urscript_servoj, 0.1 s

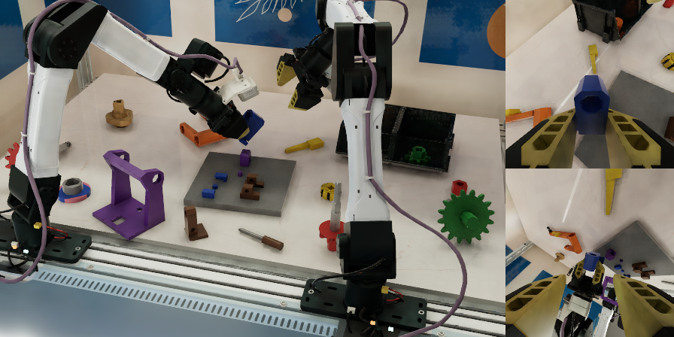R joints 17 130 127 -73 -33 70, 437 -69 163, 4 58 -81, -74 -53 -42, 62. L joints -30 109 66 -2 14 20, 404 23 85, 48 -55 -69, -80 -59 -8, 30. Camera -816 -344 756, 82 23 -52, 27 -96 0
servoj([0.2947, 2.2641, 2.2187, -1.2662, -0.5756, 1.2272]) # right
rq_move(84) # right
servoj([-0.5281, 1.8957, 1.1548, -0.0413, 0.2490, 0.3562]) # left
rq_move(173) # left

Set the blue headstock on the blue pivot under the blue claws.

servoj([0.2792, 2.3355, 2.2673, -1.3113, -0.6691, 1.3338]) # right
rq_move(87) # right
servoj([-0.5286, 1.9338, 1.1080, 0.1779, 0.2902, 0.5008]) # left
rq_move(255) # left
